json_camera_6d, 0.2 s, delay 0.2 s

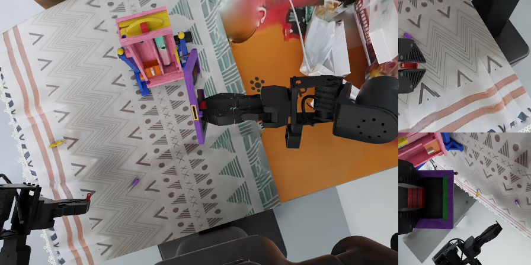R 17 -52 589, -98 3 21, -14 66 -73, 32. L -313 197 708, 31 16 94, -94 -12 33, 10. Camera 808, 1 1 -100
{"right": {"position": [0.017, -0.052, 0.589], "rotation": [0.161, 0.747, 0.645, -0.143, 0.665, -0.733], "gripper": 0.032}, "left": {"position": [-0.313, 0.197, 0.708], "rotation": [-0.163, 0.980, -0.113, -0.938, -0.119, 0.326], "gripper": 0.010}}

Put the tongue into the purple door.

{"right": {"position": [0.017, -0.052, 0.589], "rotation": [0.160, 0.747, 0.646, -0.143, 0.665, -0.733], "gripper": 0.000}, "left": {"position": [-0.278, 0.172, 0.684], "rotation": [-0.095, 0.978, -0.186, -0.885, 0.003, 0.466], "gripper": 0.000}}
